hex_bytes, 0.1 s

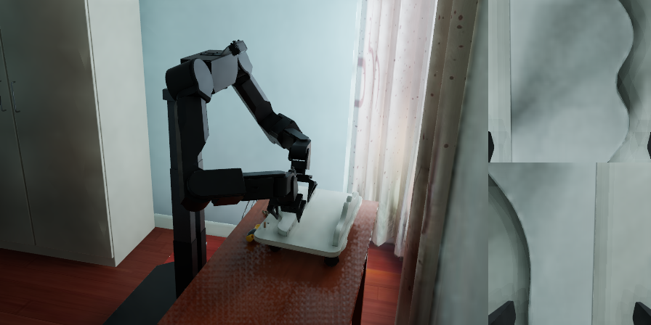R 150 746 1496, 14 94 32, 93 -2 -36, 74. L 191 751 1675, -11 94 -33, -94 2 35, 99. Base. Camera 863, 0 34 94, 100 0 0

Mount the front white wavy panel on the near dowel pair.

7F580481F8008008003FC8037F4824800800800001800800800
